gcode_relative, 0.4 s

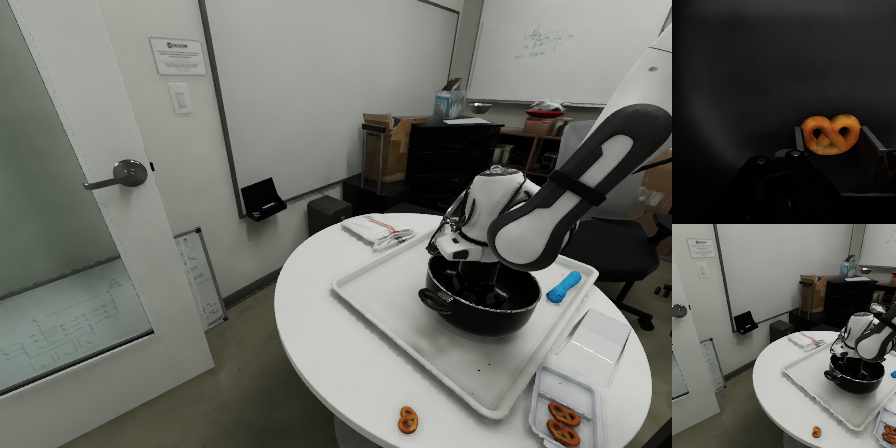R 602 -39 28, -3 0 -100, -100 -2 3, 44. Camera 476 533 532, 62 -63 -47, -71 -70 -1

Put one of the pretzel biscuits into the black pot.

G91 G1 X-0.4 Y0.0 Z-3.6 A0.0 B-0.1 C0.2 S9.3
